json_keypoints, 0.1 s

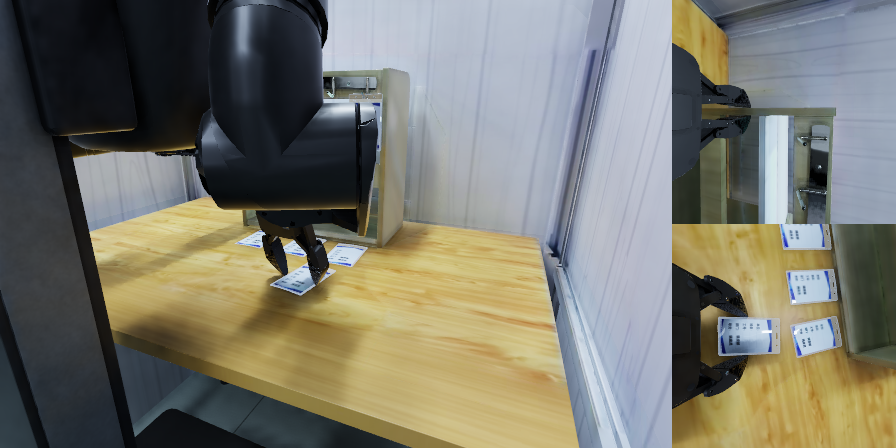R 189 -126 6, 27 -5 -96, -17 -99 1, 73. L 434 179 238, 99 -1 -12, -2 -100 0, 13. Camera -373 -448 329, 87 39 -31, 41 -91 0
{"right": {"points": [156.6, -119.4, 121.6, 196.5, -80.1, 5.7, 181.0, -171.8, 6.6]}, "left": {"points": [314.9, 180.5, 252.1, 433.9, 162.0, 238.3, 434.4, 195.3, 238.3]}}

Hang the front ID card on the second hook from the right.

{"right": {"points": [160.1, -118.8, 146.4, 207.8, -98.7, 34.9, 200.6, -150.9, 35.0]}, "left": {"points": [314.7, 180.4, 252.2, 433.7, 168.7, 238.3, 434.0, 188.7, 238.3]}}
